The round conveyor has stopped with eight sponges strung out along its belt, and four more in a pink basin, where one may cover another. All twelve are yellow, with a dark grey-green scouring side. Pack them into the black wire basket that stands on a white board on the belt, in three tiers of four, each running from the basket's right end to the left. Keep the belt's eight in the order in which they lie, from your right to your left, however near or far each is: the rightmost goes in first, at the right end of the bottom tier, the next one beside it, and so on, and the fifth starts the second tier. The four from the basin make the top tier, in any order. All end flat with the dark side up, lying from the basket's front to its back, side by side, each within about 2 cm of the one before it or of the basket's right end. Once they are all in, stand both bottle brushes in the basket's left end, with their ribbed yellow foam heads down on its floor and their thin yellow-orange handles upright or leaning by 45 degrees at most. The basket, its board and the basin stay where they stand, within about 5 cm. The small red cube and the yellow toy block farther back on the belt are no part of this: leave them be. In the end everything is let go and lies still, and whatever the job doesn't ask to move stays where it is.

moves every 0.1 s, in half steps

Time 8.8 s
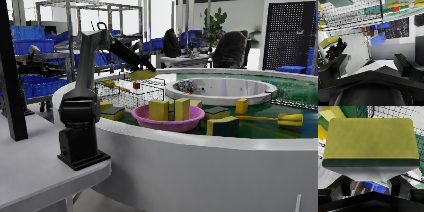C514 R489541564574559532439539569050 L387537565583512554448483584086

R508508503493498487490
R512498501493498487490
R510496501495498486490
R510496499495498486490
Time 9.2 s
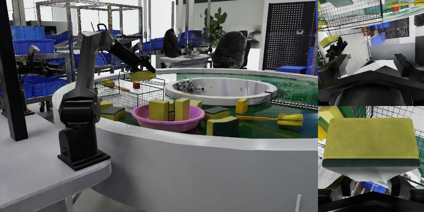C514 R490542565574559532439540569050 L387537565583512554448483584086

R512498499493500487490
R508500499493498489490
R506502499495500492490
hold
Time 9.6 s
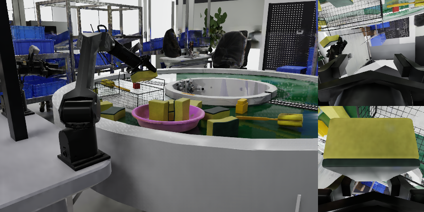C514 R491542565577556532440544567050 L387537565583512554448483584086

hold
hold
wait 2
R500518498
R502538498498502498490
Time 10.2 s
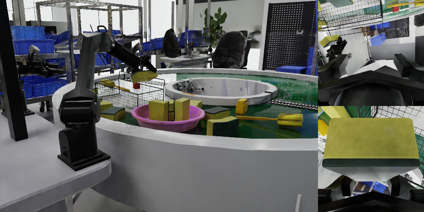C514 R491542565577555531441545567050 L387537565583512554448483584086

R502584496496504498490
R503622494494504499490
R502630498496504498490
R502622498
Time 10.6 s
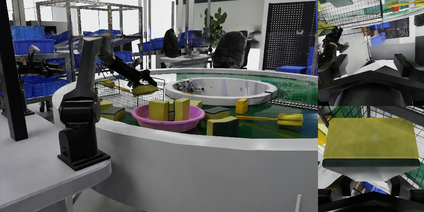C514 R492558564579555528443548566050 L387537565583512554448483584086

R500582498500504500505
R502550496
R502522496
R502508496
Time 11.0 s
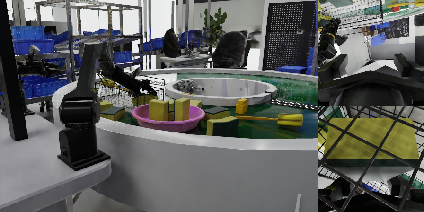C514 R492569564579554528443549566050 L387537565583512554448483584086

R501504494
R501504494
R501504494500504500520
R501504492500504500520
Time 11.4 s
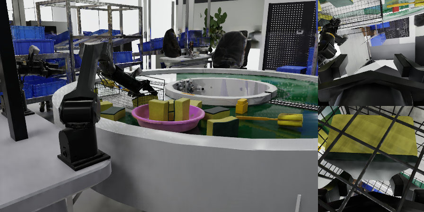C514 R492569564579554528443549566063 L387537565583512554448483584086

R501502494500502500512
R501502494
R501500494
R502498496
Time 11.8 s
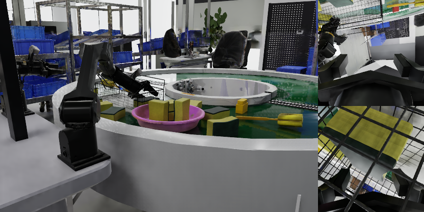C514 R492570563579555527444549567069 L387537565583512554448483584086

R500486498
R500476500
R500440500
R498408500
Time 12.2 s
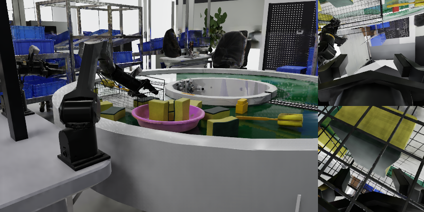C514 R492566563580554527444549566069 L387537565583512554448483584086

R511402467495502512500
R521414436488504523500
R541440394481506536493
R557462369476506544493
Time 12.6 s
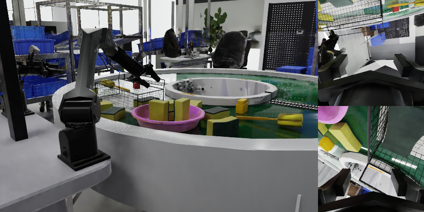C514 R494552556575562524440546565067 L387537565583512554448483584086

R564480358478504548500
R562490360484502548500
R563498366494502545500
R563504372502500544500
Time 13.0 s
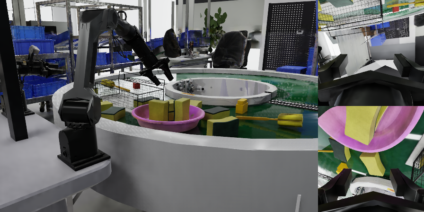C514 R507545526556582510434538565063 L387537565583512554448483584086

R570510384513502539500
R575514391521502534500
R584520397526508526500
R590524402530510520500
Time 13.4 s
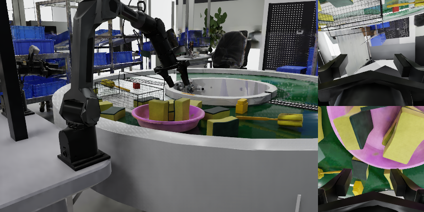C514 R521545502543590512433522571063 L387537565583512554448483584086

R598528403533514513500
R602532403535518507500
R602540401532524501500
R602544399532528497500
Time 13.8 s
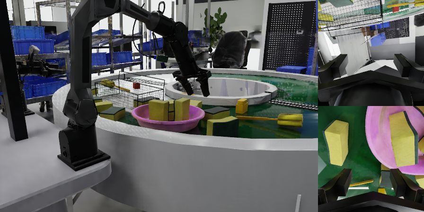C514 R534549483539591516440512579063 L387537565583512554448483584086

R592554406530530497500
R587562410528530496500
R566562444524524496500
R552560472520518496500
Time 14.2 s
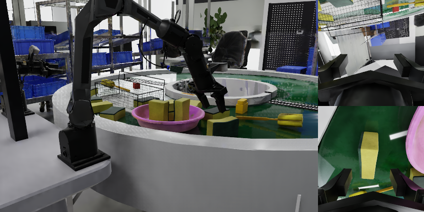C514 R545557464542589517451506587063 L387537565583512554448483584086

R536540499518512496500
R531524509516510495500
R525514516516510495500
R525512516514510495500
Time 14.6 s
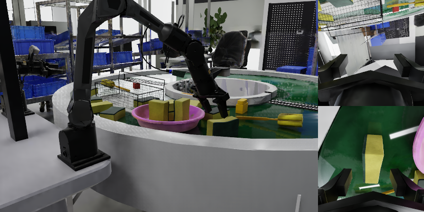C514 R546560463542589518452505588063 L387537565583512554448483584086

R525512516514510497500
R523512516514510497500
R521508514514508495500
R519500510510506495500
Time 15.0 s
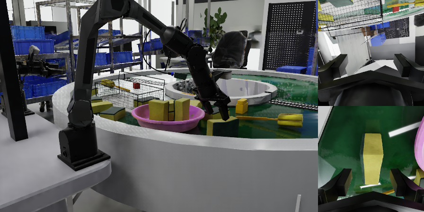C514 R548561464543588520455502589063 L387537565583512554448483584086

R513496507506504496500
R504498504
R502496502
R502496502
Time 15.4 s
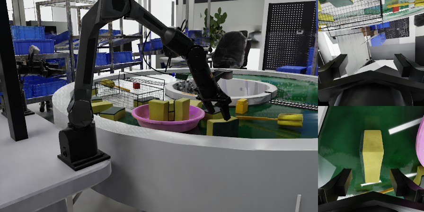C514 R549562464544587521456501590063 L387537565583512554448483584086

hold
hold
R510508505502502498500
R521516508504502496500
R525538512
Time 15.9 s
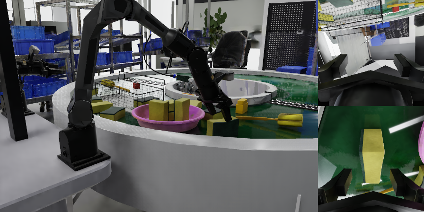C514 R551564465545587521457500590063 L387537565583512554448483584086

R523554512
R519550508
R511538507
R502520506
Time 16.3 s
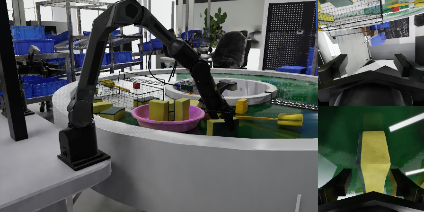C514 R554571466546586522458499591063 L387537565583512554448483584086

R498508504
R496504502
R494502502
R494502502
